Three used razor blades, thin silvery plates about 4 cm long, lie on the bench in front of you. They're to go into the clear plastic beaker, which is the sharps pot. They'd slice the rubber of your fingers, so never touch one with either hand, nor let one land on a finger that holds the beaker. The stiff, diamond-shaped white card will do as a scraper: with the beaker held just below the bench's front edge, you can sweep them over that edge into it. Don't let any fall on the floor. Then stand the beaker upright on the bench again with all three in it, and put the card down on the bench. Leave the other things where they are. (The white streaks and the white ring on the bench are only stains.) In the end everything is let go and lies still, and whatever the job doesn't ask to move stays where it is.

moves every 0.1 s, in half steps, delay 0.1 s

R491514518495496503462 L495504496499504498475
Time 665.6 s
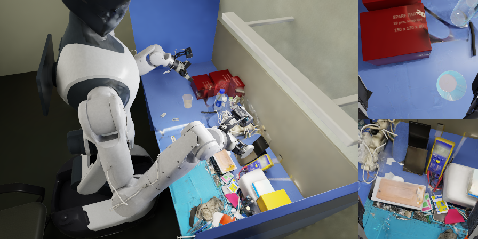C550 R560658361570557543553499415121e459671311 L521687498582557508510499401121e398681476

R482526534489490509463 L491508494499510496475
R466548564481482518474e524458457 L482518491499516491484
R458560581475476519493e543442452 L475522488498522489500
R449572589468472521500 L465534487496526491500
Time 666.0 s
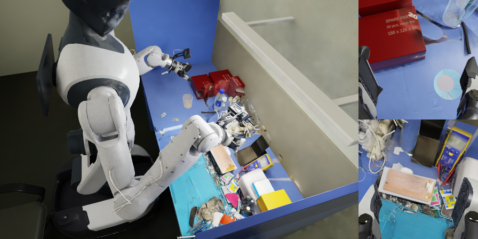C550 R555665370561567543560497420085e462668309 L519687496586552499500498400096e394680477

R449570592468472524500 L464536486497530488500
R452568597470472523500e584472525 L461540485497530488500
R453564599471472522500e592460530 L461538485497530488500
R453568592470472523500 L462538487497530488500
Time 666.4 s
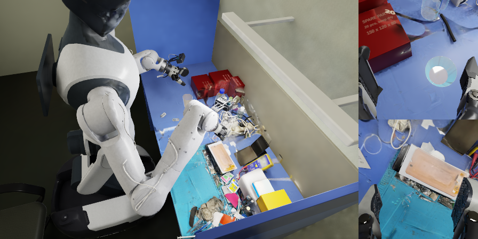C550 R543683392537586535577493437085e479660311 L512694491588541475474497404096e383676482

R454566593470472523500 L462538487497530488500
R455566595471472522500 L466544489498528489500
R459564593470472520500 L471548488499524491500e483474557
R457564594468472521500e585444612 L481558493498516494500e487474559
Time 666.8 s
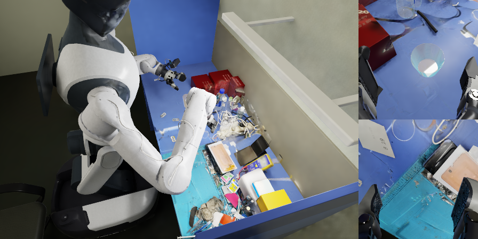C550 R534696408517596524588496452085e495652322 L506699488585532458456499410096e379674486

R456564597468472521500e571450631 L483572492501512497500
R462570583475476517500 L489570495500506500500
R464576572478480514500 L496562498e510490532
R467576544487488509500 L501546497e507486539
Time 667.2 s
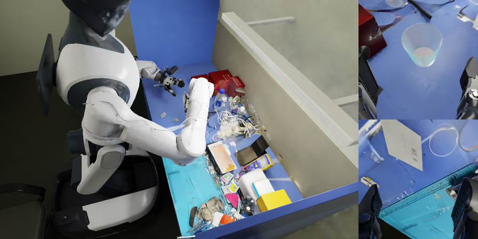C550 R525710425501600506595502469085e506645343 L504712487583529453450500413096e379671493

R471572522493494504500e502500542 L495538496
R481566503e504492517 L498518497
R496554493 L500506500
R498530497 Le501490519
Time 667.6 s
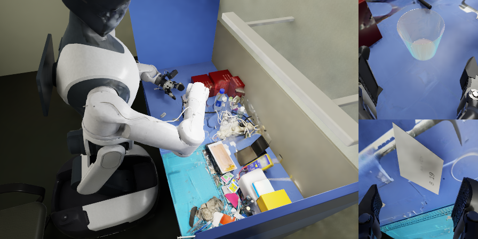C550 R520725430497600502596503472085e506647353 L503718487583530452450500414096e379669498

R496512498 Le501490519
hold
hold
hold
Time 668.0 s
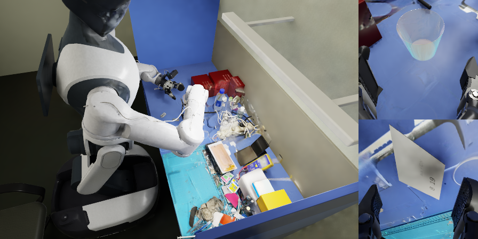C550 R520726430497600502596503472085e506647353 L503718486582530452450500414096e379669500

hold
hold
hold
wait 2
R501520497500500500489
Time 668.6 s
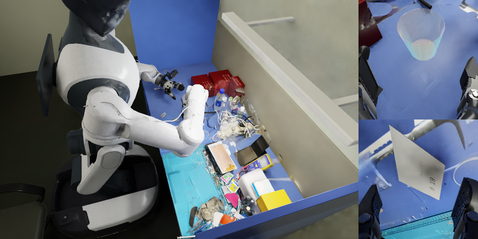C550 R520726430497600502596503473085e506648353 L503718487582530452450500414096e379669500

R501540494500498500489
R497544492499498503493
R497536495e502496511
R499522498e507486510
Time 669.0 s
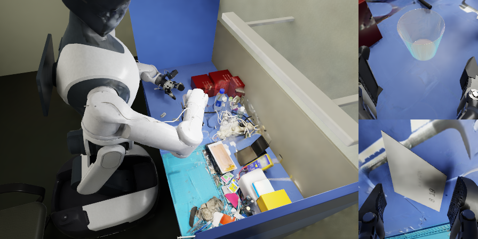C550 R519734429496600502596505473075e505649354 L503718487582530452450500414096e379669500

R505512497
R502512496
R502510496
R500500500
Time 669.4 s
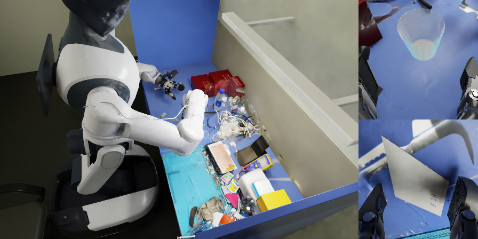C550 R520734430496600502596504473075e506648355 L503718487582530452450500414096e379669500

R500500500
R499492498
R499492498
R502494499
R503496498
R503496498
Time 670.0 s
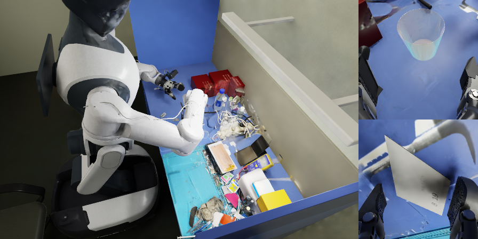C550 R519733429496600502596504473075e506647355 L503718487582530452450500414096e379669500

hold
R502498499
hold
R500502500
Re509482503
Re511478505
R506502498
R503502501
R498504501
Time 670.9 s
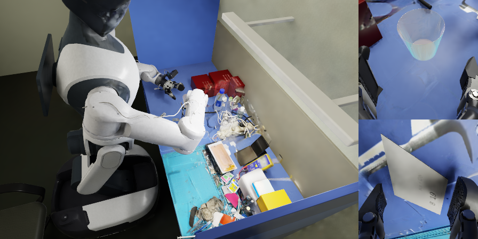C550 R520734429497600502596504473075e507645355 L503718487582530452450500414096e379669500

R498504501
R500504500e508484504
R497506499e508482504
R502504499
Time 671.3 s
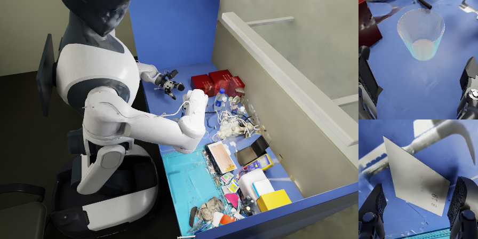C550 R519734430496600502596505473075e507644356 L503718487582530452450500414096e379669500

R500500500
hold
hold
hold
R500502500
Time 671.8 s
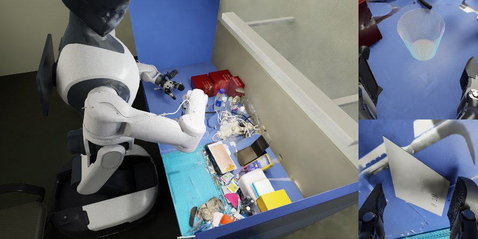C550 R519734430496600502596504473075e508643356 L503718487583530452450500414096e379669500

R500504500
hold
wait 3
R500502500499500498500
R500504500498500494500
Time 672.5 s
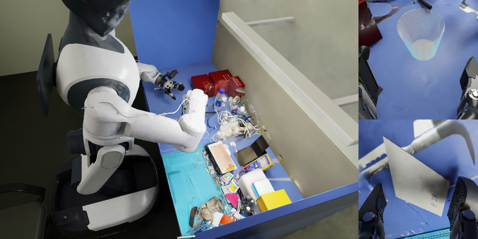C550 R519734430497600502596504473075e508643356 L503718487583530452450500414096e379669500

hold
hold
hold
hold
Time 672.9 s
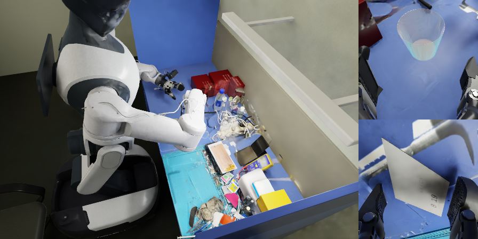C550 R520734430499600501596501473075e508643356 L503718487583530452450500414096e379669500

R501500497
R501498494
R499498496501500502475
R501498497501500502475
R502500499500500500484
R499502498498500501492
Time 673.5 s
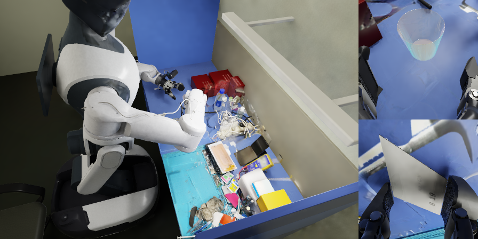C550 R520734429499600501596502473058e508643356 L503718487583530452450500414096e379669500

R499502498498500501492
R499502498500500500492
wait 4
R498486497 L516518492497500495500
R497472495 L531536482493500490500
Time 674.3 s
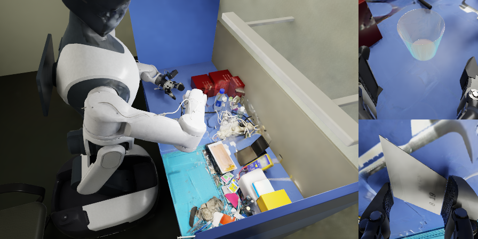C550 R519734429499600501596502473058e508642355 L504718486583529452450500414096e381669500

R492470477500504500490 L542540472496500493500
R487476458500508500490 L549530469498500497500
R469486422500512500490 L550516471
R458490398500516500490e494480398 L547514473e544514497
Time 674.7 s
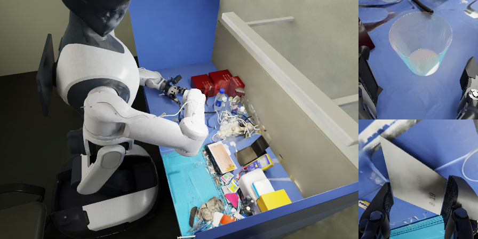C550 R516729423499600501595502470058e509640348 L512724481584524451450500414096e389674497

R451494381500518500490e485478385 L529508485500500500460e525504505
R452494375500518500490 L510502493498502501460
R450496375498518501490 L498502501500500500466
R447496374498520501490 L498504501500500500482
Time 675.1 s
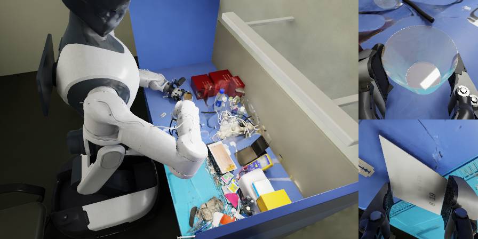C550 R505728397499600501590501457058e503636323 L517725479584523451450500414068e394675497

R445502375500520500490 L499504498500500500482
R444506374500520500490 L499504498501500502482
R444506374499520503490
R442506375499522503490
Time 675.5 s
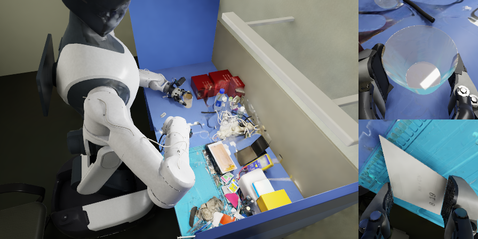C550 R496728376500600502585501447058e492632305 L517725479584523451450500414068e394675497

R454508399498518501490
R461508420498514501490
R479512454498508501490
R485518471
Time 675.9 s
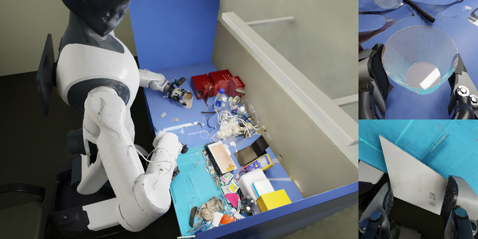C550 R488730358499600502579502439058e477627291 L517725479584523451450500414068e394675497

R496512491e489506495
R498506494
hold
hold
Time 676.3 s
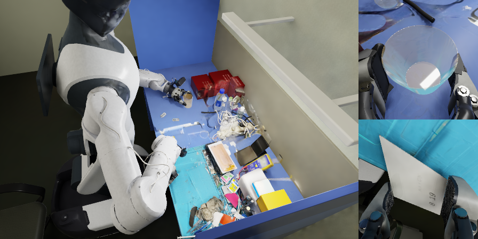C550 R487732356499600501578502438058e475628290 L517725479584523451450500414068e394675497

hold
hold
hold
hold
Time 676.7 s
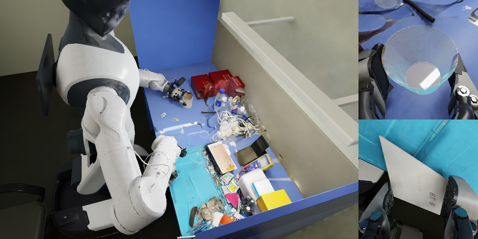C550 R487732356499600501578502438058e475628290 L517725479584523451450500414068e393675497

hold
R506502501 L496486501
R508504502 L494470499
R507502503502502499518 L477466494
R502500503502500499518 L463468488
R497488502502498499514 L424486476
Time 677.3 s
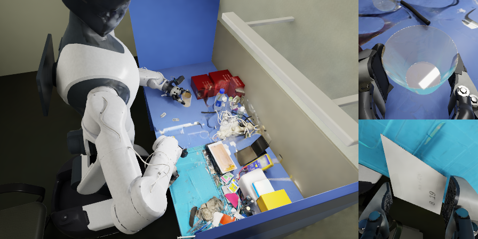C550 R488732356499600501578501437072e474627289 L512721477584525451450500414068e386672497

R493476500503496498500 L397490465
R488478501513488487500 L376498458
R487486499519480478500 L371496459
R469492494525472473500 L368496458
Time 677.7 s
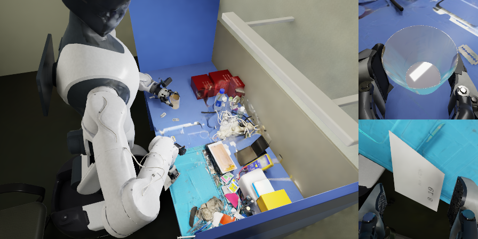C550 R488729357507599508583499444075e469624287 L493721471584524451450500413068e371666495

R466494492532466469500 L370496457
R457496486532464469500 L369496455
R456498481531466467500 L369496455
R462502480515472458500 L376496458
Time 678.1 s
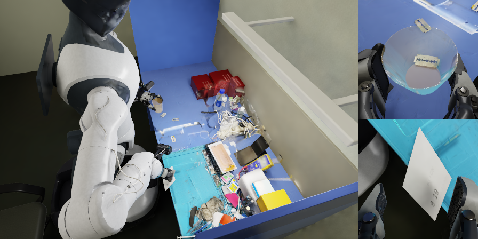C550 R483726358526590536593486467075e454615281 L467721462584524451450501413068e355652492

R466508475498478451500 L383498463
R465508487492482448500 L416508468
R464512493489484447500 L442522471
R467512501492488467500 L476524482
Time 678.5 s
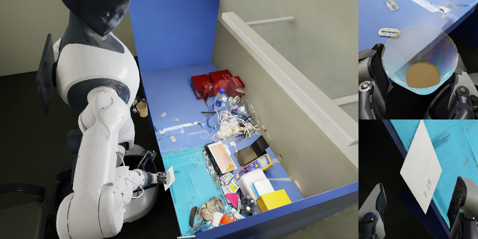C550 R480726353554573541584448481075e455616282 L446722455584524451450500414068e347641489

R470512506496490486500 L495522489
R487504502497494488500 L508518494
R490504499498496487500 L508518494
R488504501498496487500 L506518494
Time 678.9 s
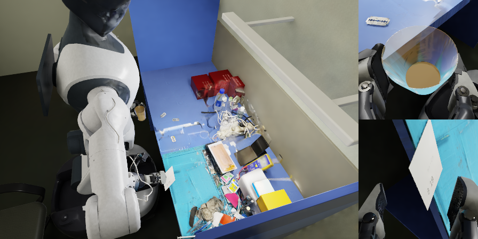C550 R477727352564565541574434488075e462625284 L444728453584525451450500414068e348644487

R488506501497494488500 L506518494
R489506498497496488500 L507518493
R485506496497498488500 L507518493
R485510496495494467500 L511560481
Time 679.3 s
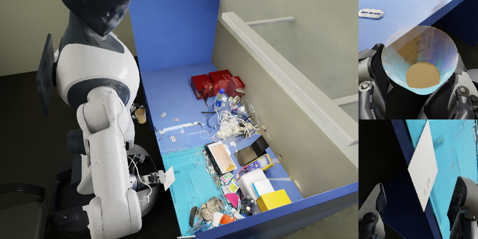C550 R477727353568559542568427493075e460630284 L444732451584525451450500414068e350649485

R485514496490490446500 L515604468
R488518489491492443460e359568505 L518586469
R485522481489496447460e341558510 L520548479
R485522471486500454467e327544522 L517530486
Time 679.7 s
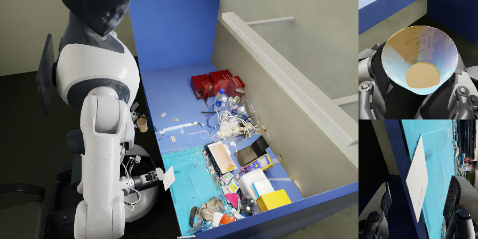C550 R477728356578539548546411498054e446639285 L445748446584525451450499414068e358660481

R485524471488502465486e314530543 L516532484
R501520480490510468495 L536520464497502495490
R517514489493516464500 L556508443494504492490
R527510497495522474500e338556654 L577496422494504487490
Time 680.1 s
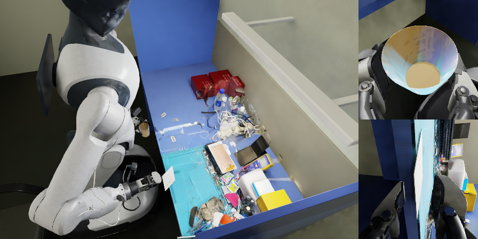C550 R477731356586517548516401505031e411648298 L451754438583522449448499414068e366667476

R532510486495532482500e392550640 L588492412494506487490
R519506489499524491500 L575488425493506490490
R510498501502508496500 L558490449496504493490
R504498502 L529496478
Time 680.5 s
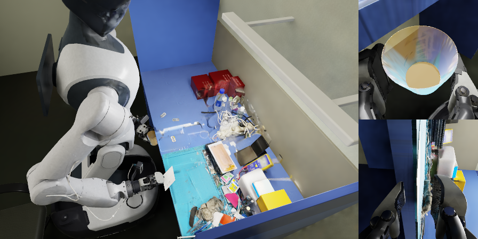C550 R481733354593511535509401505031e394655316 L464754423582516446445499417068e374673471

Re493504512 L513494494
Re492504513 L504496502
L504496502
L505496504
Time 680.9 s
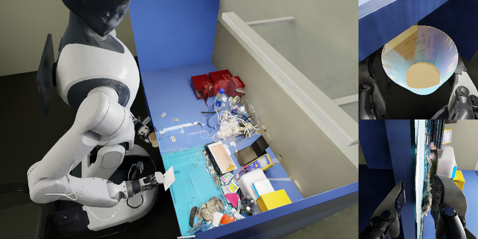C550 R481732354593510536509401505031e393655317 L465754422582516445445499417068e375674470

L505496504
L504496502
L504498502
hold
hold
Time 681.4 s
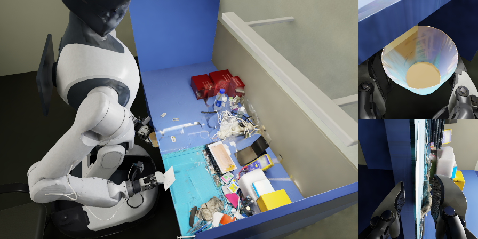C550 R481732354593510536509401505031e393655317 L466753422582515445445500417068e375674470

hold
hold
R511500502
R522500504
R518498505499500498469e497508514
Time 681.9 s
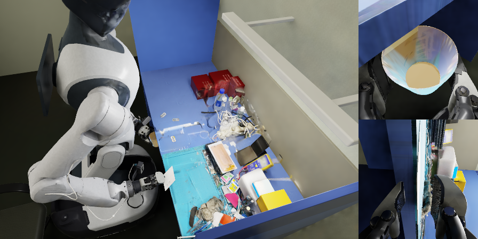C550 R483733355593511535510401505031e393656318 L466753422582515445445500417068e375674470

R508496502499500498469e494504513
R502498499500502500482
hold
hold
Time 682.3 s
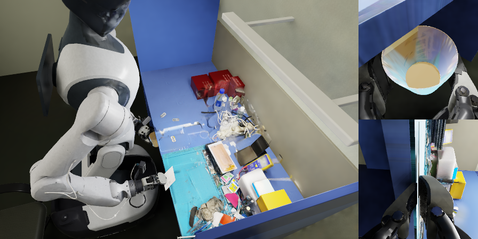C550 R484733355593510535509401505002e392656319 L466753422582515445445500417068e375674470

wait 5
R500480500
R501462502
R502456511508500509498
R505460521514500517498e478458488
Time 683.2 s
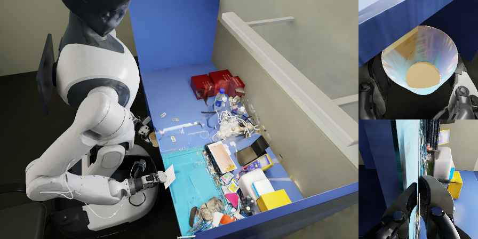C550 R485727355593512534512401503002e390652317 L466753422582515445445500417068e375674470

R509464542523496528498e485458481
R515468550532500537498
R516466564537498540498
R514468568539496544498
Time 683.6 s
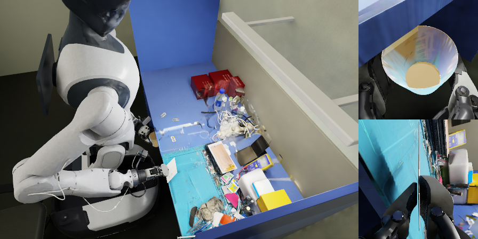C550 R487722363589526538533407486002e389645313 L466753422582515445445500417068e375674470

R516466567538496542498
R519466567538496542498
R521470568536496543498
R524472568535498541498
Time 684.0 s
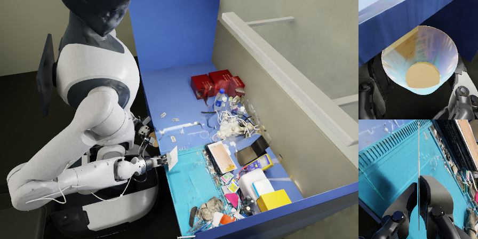C550 R490717378574545550566435461002e393644308 L466753422582515445445500417068e375674470

R531482578537498540498
R535492588537498540498e544574512
R539498590536500539498e548584525
R537498591535498537498
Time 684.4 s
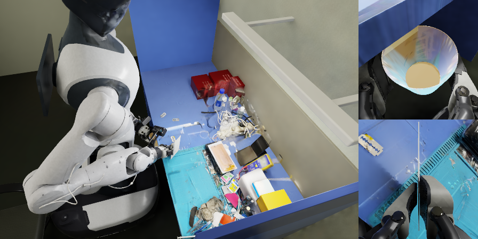C550 R494716392560551562580467450002e398653309 L466753422582515445445500417068e375674470

R533502574530500530498
R530502559524500525498
R517512537516500516498
R513516523507500507498
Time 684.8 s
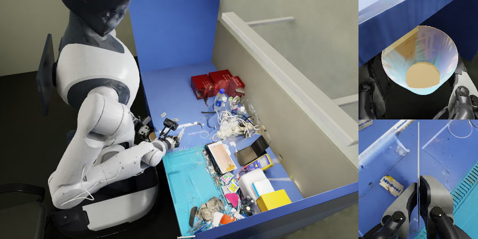C550 R499717405548550572584496447002e405666316 L466753422582515445445500417068e375674470

R505514511
R503504505
hold
hold
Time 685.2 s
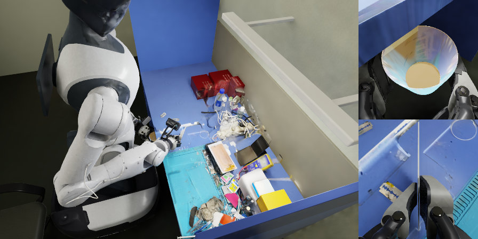C550 R500719407547550573584499446002e408669319 L466753422582515445445500417068e375674470

hold
R498514516
R497528528500496500498
R498528523
R502522511
R501512504
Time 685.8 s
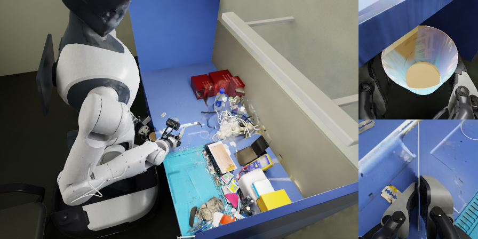C550 R500723411546550574585499448002e409671320 L466753422582515445445500417068e375674470

R500506500
R498506497
R498506497
R499506498
R499506498
R498506497
R498506497
R496506498
R497506499
R487506506
R476506511
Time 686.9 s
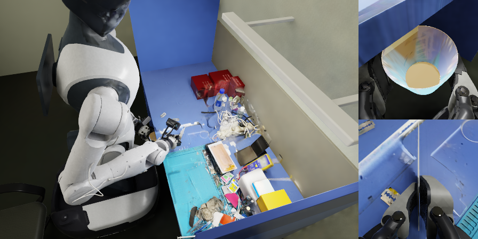C550 R500723412546549574585498448002e409671321 L466753422582515445445500417068e375674470

R462506518
R450506526
R442506532
R437506535
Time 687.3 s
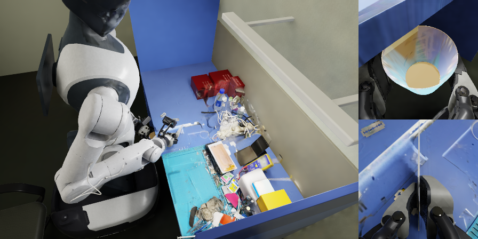C550 R494723416547549573585497447002e406670322 L466753422582515445445500417068e375674470

R439506534
R500500500500500500498
R500500500500500500498
R512502489497504495498
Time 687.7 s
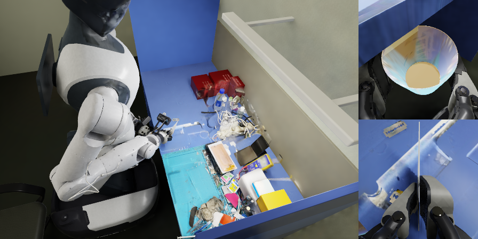C550 R490723419547549574585498448002e403669323 L466753422582515445445500417068e375674470

R504500495
R504500495
R505500497
R503502498
